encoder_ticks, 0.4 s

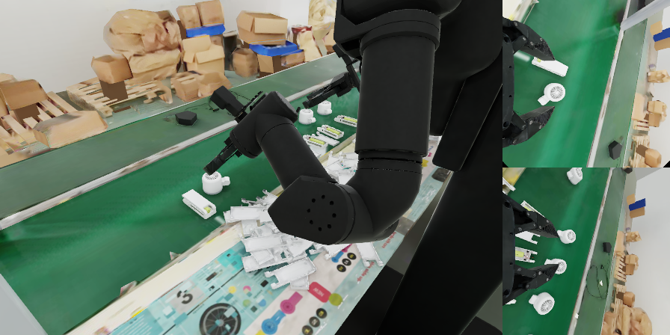R joints 25 -47 3 -144 -52 43 -24, 387 -177 152, 75 30 -59, 37 -93 0, 60. L joints 19 31 -4 -136 75 44 69, 374 274 103, 63 22 -75, 34 -94 1, 96. Camera -175 687 556, 58 -59 -57, -71 -70 0
2338,1511,2085,410,1451,2532,1776,60,2261,2406,2003,503,2899,2545,2836,96

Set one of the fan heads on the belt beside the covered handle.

2338,1511,2085,410,1451,2532,1776,60,2278,2408,2016,487,2895,2544,2836,100
